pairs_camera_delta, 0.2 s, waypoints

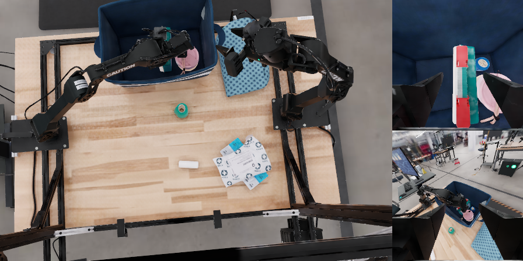R 86 -247 1048, -74 -40 54, 61 -72 32, 65. L -121 -319 1415, 0 -45 89, 100 -1 0, 77. Camera 1479, 0 -18 -98

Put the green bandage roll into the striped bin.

R: position x=+0 y=+0 z=-1 rotation rx=+0.2 ry=-0.1 rz=-0.1 grip=+1 | L: position x=+0 y=+0 z=+0 rotation rx=-0.4 ry=-0.2 rz=+0.2 grip=+1
